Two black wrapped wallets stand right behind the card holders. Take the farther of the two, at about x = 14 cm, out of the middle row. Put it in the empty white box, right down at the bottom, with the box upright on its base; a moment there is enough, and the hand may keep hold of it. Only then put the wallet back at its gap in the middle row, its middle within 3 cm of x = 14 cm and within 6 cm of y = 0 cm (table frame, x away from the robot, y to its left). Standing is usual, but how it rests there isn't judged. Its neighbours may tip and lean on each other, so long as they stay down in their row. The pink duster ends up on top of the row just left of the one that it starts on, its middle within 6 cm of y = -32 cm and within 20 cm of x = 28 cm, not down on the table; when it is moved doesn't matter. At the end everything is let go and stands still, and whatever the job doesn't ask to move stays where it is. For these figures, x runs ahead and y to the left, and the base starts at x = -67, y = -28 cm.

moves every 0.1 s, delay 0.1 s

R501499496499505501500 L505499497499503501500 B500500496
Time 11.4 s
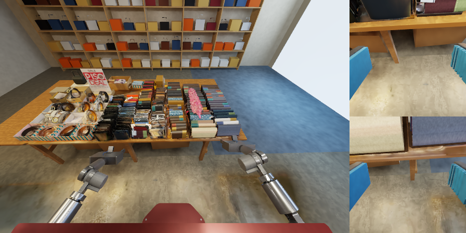C545 R589670364499570572600504498074e595626245 L404681353499568574600501500075e399629232 E500545

R502498493497510502500 L510495496499506501500
R504497484494519505500e484500503 L519492491498511503500
R506495478492528507500e477499507 L527490485497516504500
R506494475490531508500 L532490482496519504500
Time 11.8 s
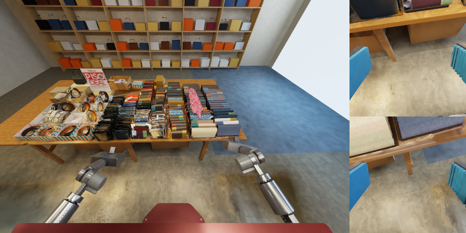C545 R591669356513576564594510468074e588626247 L412679349508571570599504485075e393628232 E500545

R506493474490532508500 L533490482496519504500
R506493473490533508500 L533489482496519505500
R505494473490532509500 L533489482496520505500
R505493473490533509500e492489528 L533489482495520504500
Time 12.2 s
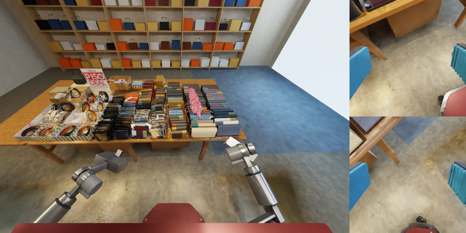C545 R595667344529587540565513425074e578624254 L426676340522577560589509456075e384626235 E500545

R505493473490533508500e499488529 L533489482495519504500
R507492473490532508500 L533489483496520505500
R506493473490533509500 L533489482496520505500
R505493473493533509500 L534488482496519504500
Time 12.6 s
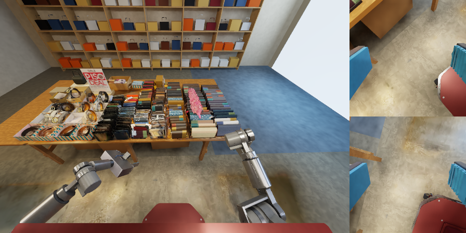C545 R598665332530595511517506402074e575619264 L440673331532583545572510431075e379623245 E500545

R505492473496533509500e506494513 L534488482496519504500
R505493472501533509500e509501501 L534489482496520504500
R507493473505533508500 L534489482496520504500
R506494471506533508500 L534488483496520504500
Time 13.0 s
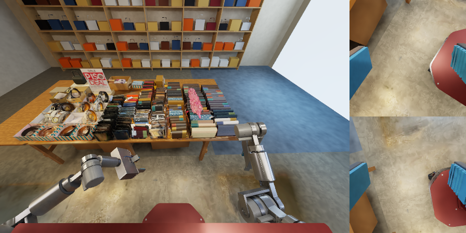C545 R600662320519598500466506406074e575618267 L454669322537588529548508413075e381620257 E500545

R505494472506533508500 L534488483496520504500
R505495471506534508500 L534488482496519504500
R505494471507534508500e502508484 L534488481496519504500
R505494472507534508500e503508484 L533488483496519504500
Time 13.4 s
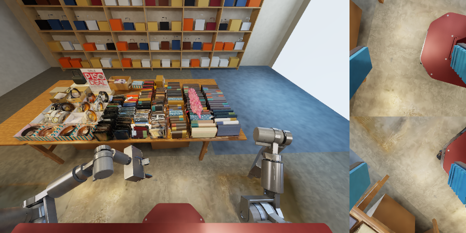C545 R602659308508600503422508438074e573621261 L467665314537592511521503402075e390617270 E500545

R506494472507533508500 L532489484496519504500e539496519
R505495473507532507500 L524491489498514503500e535501508
R504495475506531507500 L516493493499507501500
R502496481504522506500e499504490 L507496497499503500500
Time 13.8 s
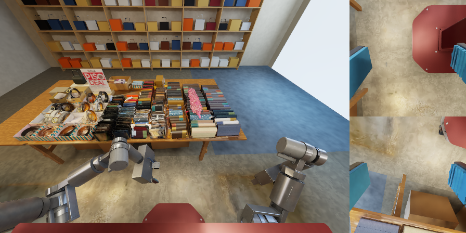C545 R606657296501599512401503484074e572623255 L477663308533594499501499400075e402615276 E500545

R501498488503513504500e505504491 L503497500
R501499495501505501500 L501498501e508505494
L501497502e508505494
R498499501 L502498501
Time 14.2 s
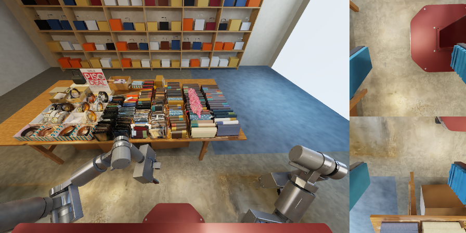C545 R607657293500599514400500496074e572624252 L477662307534594498499498400075e404616276 E500545

R498499501
hold
hold
B505502500
B509504500
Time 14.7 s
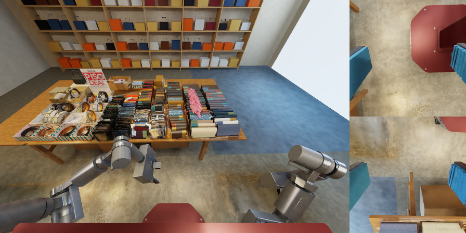C545 R606656293500599514400500496074e572624253 L478662308534594499499499400075e404616276 E500545

B514506500
B517507500
B518508500
B518507500
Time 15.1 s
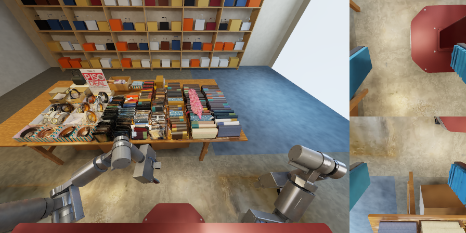C545 R608659297500599514400500495074e574627256 L479665311534594499500499400075e406619278 E500545

B517508500
B517507500
B517508500
B517507500
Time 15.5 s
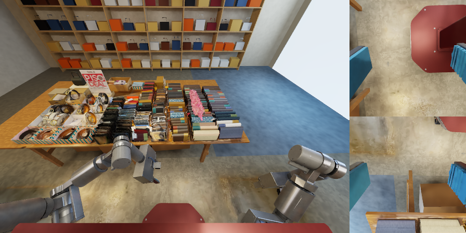C545 R607660294499599514400500494074e574628253 L479666307534594499501499400075e406620274 E500545

B518507500
B518507500
B518508500
B518508500
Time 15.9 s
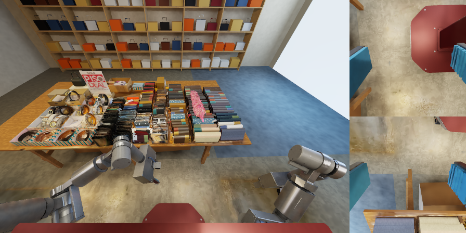C545 R611657296500599514400500496074e576625256 L482663311534594499499499400075e409617278 E500545

B517508500
B517507500
B517507500
B517507500
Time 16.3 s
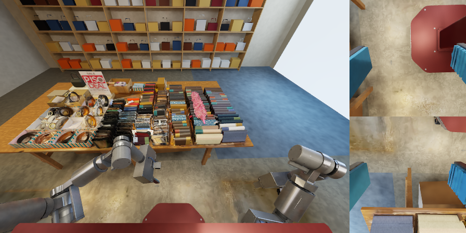C545 R607660296500599514400500495074e573628256 L479666310534594499500499400075e406620277 E500545

B518508500
B518508500
B518508500
B518507500
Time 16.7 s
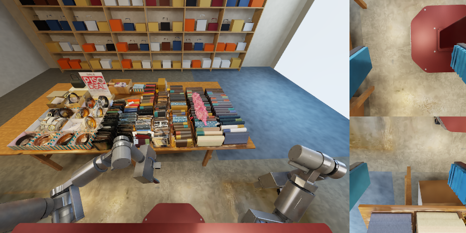C545 R607659294500599514400500496074e573626254 L479664309534594498499499400075e405618277 E500545

B517507500
B517507500
B517508500
B518508500
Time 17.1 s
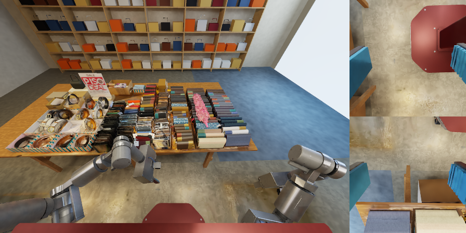C545 R609659296499599514400500495074e575627255 L480664309534594499500499400075e407618276 E500545

B518508500
B518507500
B518507500
B517507500
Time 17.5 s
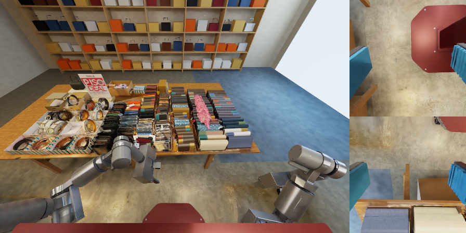C544 R608664298500599514400500496074e573631258 L479669313534594499499499400075e406623280 E500545

B517508500
B517508500
B518508500
B518507500
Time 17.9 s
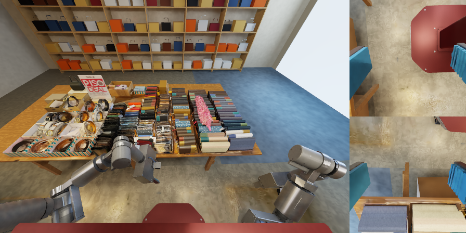C545 R606661292499599514400500495074e572628251 L477666305534594499500499400075e404620271 E500545

B518507500
B517507500
B517507500
B517508500
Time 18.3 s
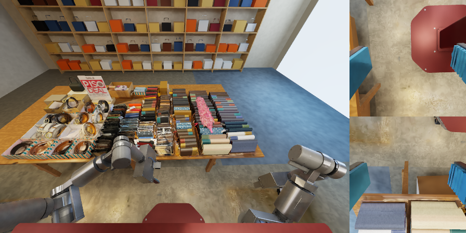C544 R606656297500599514400500495074e572624257 L477662311534594499500499400075e404616279 E500545

B518508500
B518508500
B518507500
B518507500
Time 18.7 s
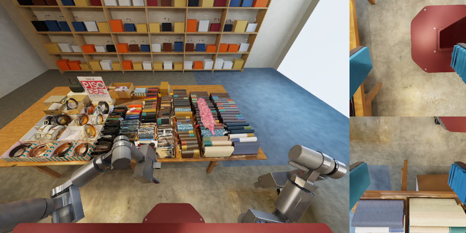C545 R607660295499599514400500494074e573628254 L479666308534594499501499400075e406620274 E500545

B517507500
B517508500
B517508500
B517508500
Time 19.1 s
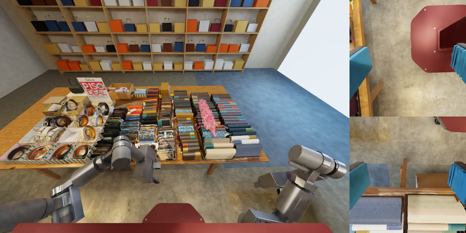C545 R605664291500599514400500495074e571632251 L477670306534594499500499400075e404624273 E500545

B518507501
B518507500
B518507500
B518507500
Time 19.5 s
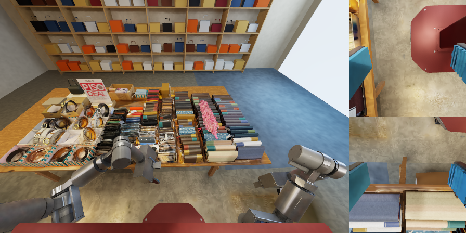C546 R608661292499599514400500495074e574629251 L480666306534594499500499400075e407620272 E500545

B517508500
B517508500
B517508500
B518507500
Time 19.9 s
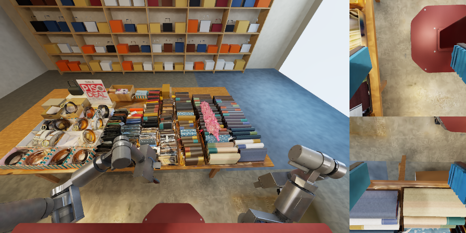C545 R608659294500599514400500496074e573627253 L479665308534594499499499400075e406619276 E500545

B518507500
B518507500
B518508500
B517508500
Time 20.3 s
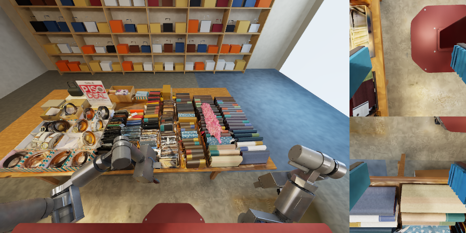C545 R608662295500599514400500496074e574630254 L480667309534594499499499400075e407621277 E500545

B517508500
B517507500
B517507500
B518507500
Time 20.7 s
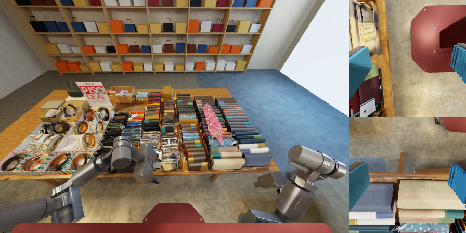C545 R607660296500599514400500495074e573628256 L478665311534594499500499400075e405619278 E500545

B518507500
B518508500
B518508500
B517508500
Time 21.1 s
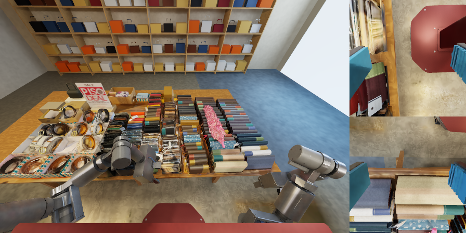C545 R611664295499599514400500495074e577632254 L482669309534594499500499400075e409623275 E500545

B517507500
B517507500
B518507500
B518508500
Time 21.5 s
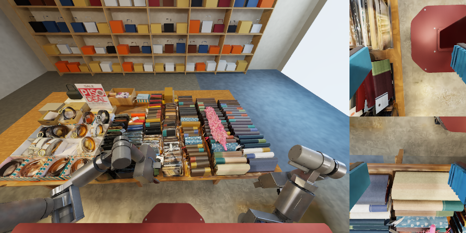C545 R610660298499599514400500495074e576628257 L481666311534594499500499400075e408620278 E500545

B518508500
B518508500
B517507500
B517507500
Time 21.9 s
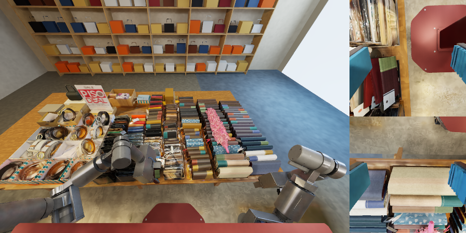C545 R609660293500599514400500495074e575628253 L480666308534594499500499400075e407620275 E500545

B517507500
B517507500
B518508500
B518508500
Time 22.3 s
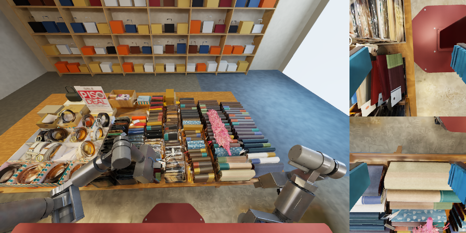C545 R608657295500599514400500495074e574625255 L480663309534594499500499400075e407617277 E500545

B518508500
B518508500
B517507500
B517507500
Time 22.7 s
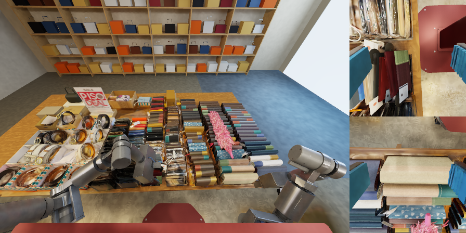C545 R606658297500599514400500496074e572625257 L478663312534594499499499400075e405617279 E500545

B517507500
B517507500
B518508500
B518508500
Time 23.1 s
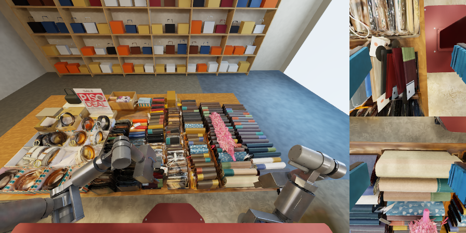C545 R611663297499599514400500495074e577631256 L482669310534594499500499400075e409623277 E500545

B518508500
B518507500
B517507500
B517507500
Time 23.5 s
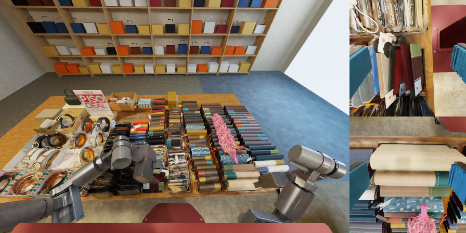C545 R610659295499599514400500494074e576626254 L481664308534594499501499400075e409618274 E500545

B517508500
B518508500
B518508500
B518507500
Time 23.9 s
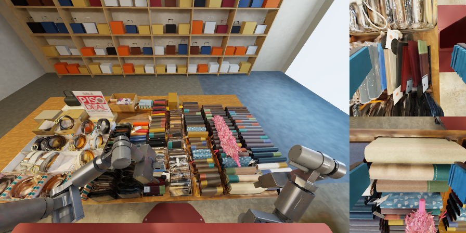C544 R613659298499599514400500494074e580627256 L484665310534594499501499400075e412619276 E500545

B518507500
B517507500
B517507500
B517508500
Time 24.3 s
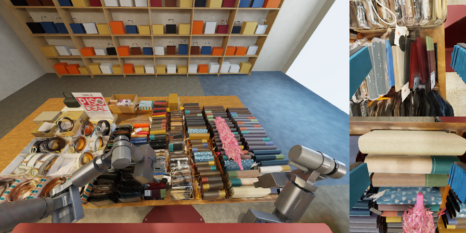C545 R607659295499599514400500494074e574627254 L479665307534594499501499400075e406619273 E500545

B517508500
B518508500
B518507500
B518507500
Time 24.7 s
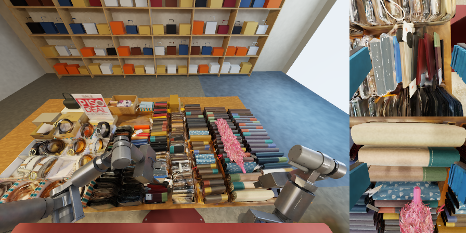C544 R607658296500599514400500495074e573626256 L479664310534594499500499400075e406618277 E500545

B518507500
B517508500
B517508500
B517508500
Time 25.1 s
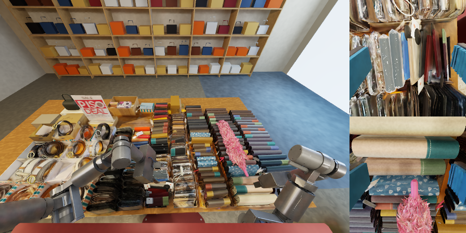C545 R608660293500599514400500496074e573628252 L479666308534594498499499400075e406620275 E500545

B518507500
B518507500
B518507500
B518508500
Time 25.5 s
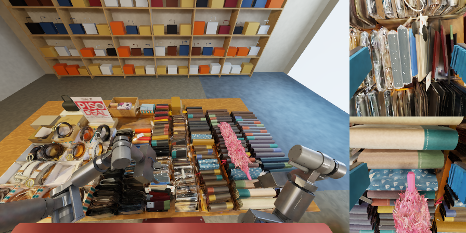C544 R603654295500599514400500496074e568622254 L474660309534594499499499400075e401614277 E500545

B517508500
B517508500
B513505500
B508503500
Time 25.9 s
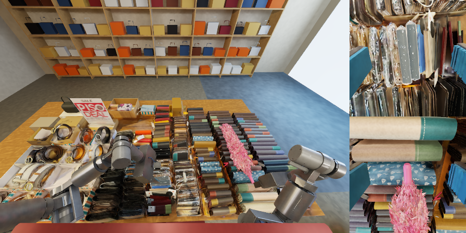C545 R607657293499599514400500494074e573625252 L478663306534594499501499400075e406617272 E500545

hold
hold
hold
R500504503 L500503500
R500507507 L500505500
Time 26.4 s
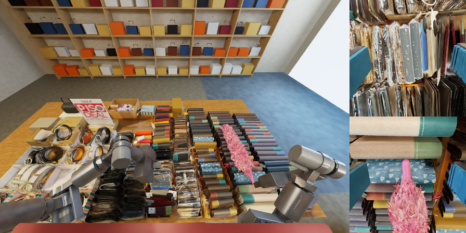C545 R607658293500599514400501494074e573625251 L478663305534594499500499400075e406617271 E500545

R500513515500499501487 L500511501501498500488
R500519521501499501487e509504494 L500516501501497500488e506510485
R500522521501499500486e511505491 L500518501500497500485e508511483
R501523517500498500489 L501519501499496500488
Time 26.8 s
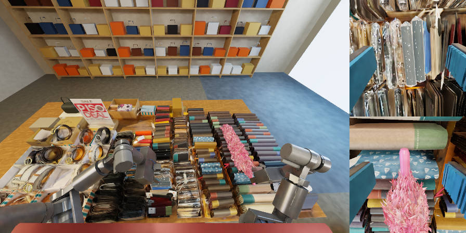C545 R607665301498599515400499493057e574626250 L478669306534594501504499400059e407620267 E500545

R500521512500499500493 L501519501500496500485
R500519508 L501519501500497500488
R500518503e511505488 L500518501500497500485
R500516501e514505485 L500517501500497500488e506507487
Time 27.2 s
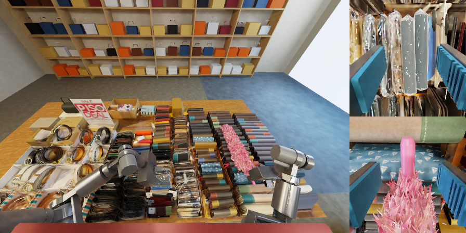C545 R606673305498599515400499492052e576627247 L479677306534594502509499400039e408622263 E500545

R501512499 L500513501500498500492e507506488
R500508500 L501508500500498500494
R500504500 L500504500
Re506501498
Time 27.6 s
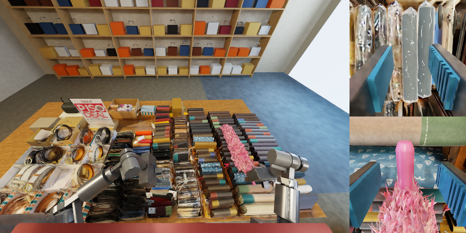C545 R607677305498599515400500492051e579628244 L479681306533594503511500401032e409624260 E500545

Re506501498
hold
hold
hold
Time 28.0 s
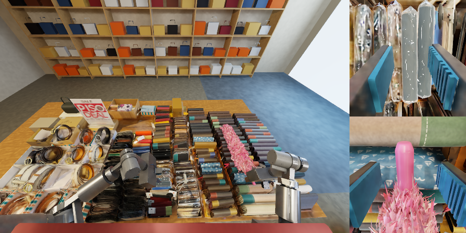C545 R607677304498599515400499492051e580628243 L479681306533594503511500401032e409624260 E500545

R500500500500500500460
R500500500500500500460
R500500500500500500472
R500500500500500500485
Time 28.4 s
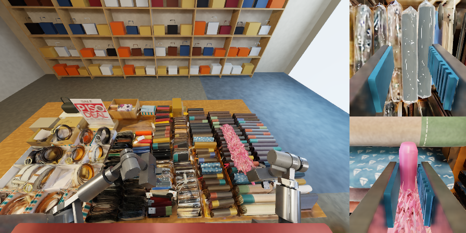C545 R607677304498599515400499492009e580628243 L479681306533594503511500401032e409624260 E500545

R500500500500500500492
R500500500500500500494
R500500500500500500495
R500500500500500500495
R500494500
R499489500
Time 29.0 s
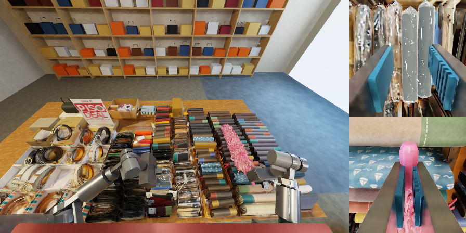C545 R607676304498599514400499492006e580628244 L479681306533594503511500401032e409624260 E500545

R493481500
R488474500e504498509
R474479501499501500495e497498505
R462486501
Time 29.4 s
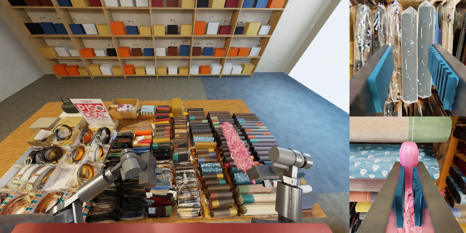C545 R602668304499599514400500494006e578627245 L479681306533594503511500401032e409624260 E500545

R449493500499501500495
R445498499498503500495
R441499500e477495492
R441499500499501500495e481495492
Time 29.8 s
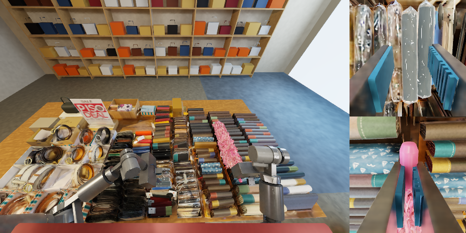C545 R578665304499599512400499497006e568625244 L479681306533594503511500401032e409624260 E500545

R448502499498502500495
R451504500
R466509500500501500495
R479514500
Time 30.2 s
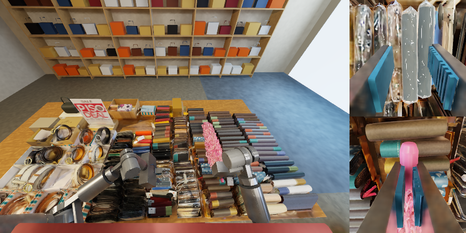C545 R558667304499599511400499499006e564624242 L479681306533594503511500401032e409624260 E500545

R489517500e512504497
R494518500e517506498
R498514499
R500509499
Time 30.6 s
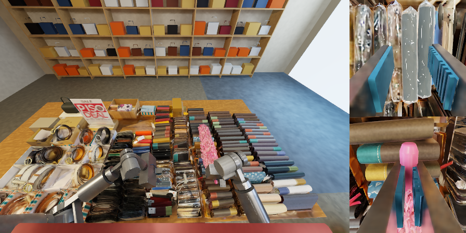C545 R555674304499599510400499499006e568625240 L479681306533594503511500401032e409624260 E500545

R500504500e509502503
Re509502504
hold
hold
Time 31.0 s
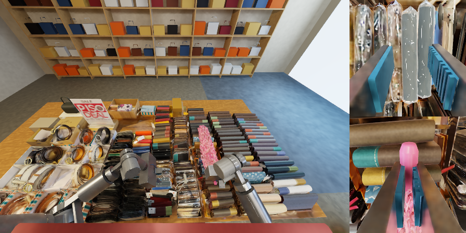C545 R555676304499599510400499500006e570626240 L479681306533594503511500401032e409624260 E500545

hold
R500500500499500500530
R500500500499500500530
R500500500500500500513
hold
